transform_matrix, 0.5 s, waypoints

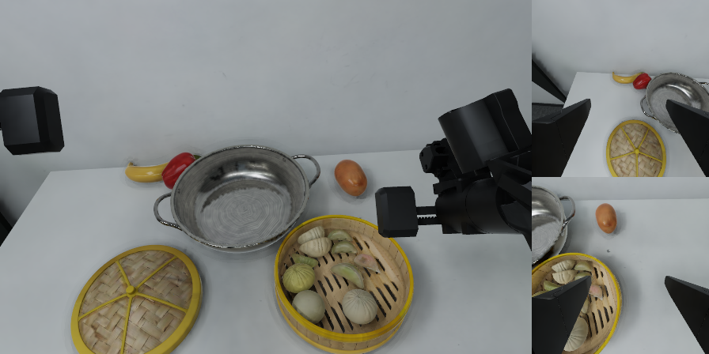R 331 -213 158, 59 2 -80, -1 -100 -4, 86. L 357 306 335, 76 3 -65, 3 -100 -1, 86. Camera 35 3 549, 71 3 -70, -3 -100 -8
right matrix: 0.804 -0.012 0.594 0.331 -0.033 -0.999 0.024 -0.213 0.593 -0.039 -0.804 0.158; gripper: 0.086
left matrix: 0.645 0.033 0.764 0.357 0.015 -0.999 0.031 0.306 0.764 -0.009 -0.645 0.335; gripper: 0.086

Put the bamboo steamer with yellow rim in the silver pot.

right matrix: 0.845 -0.030 0.534 0.296 -0.031 -0.999 -0.007 -0.196 0.534 -0.010 -0.846 0.095
